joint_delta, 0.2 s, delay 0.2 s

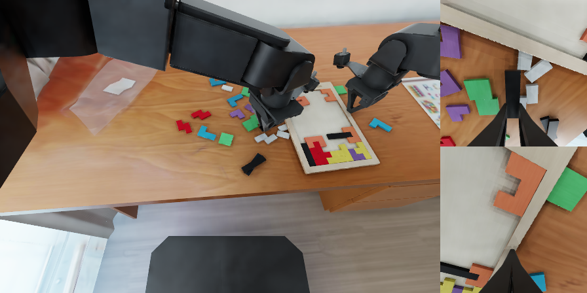R joints -81 54 102 -92 -86 -7 71, 554 -311 22, -1 -1 -100, 53 -85 0, 0. L joints 86 -2 -108 90 96 27 -70, 494 -82 32, -2 1 -100, -88 -48 2, 13. Torso joints 140. Base. Camera 219 25 409, 50 0 -87, 0 -100 0

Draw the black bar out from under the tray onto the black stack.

R481500500490494498516500 L518467514617513604503487 B500500500
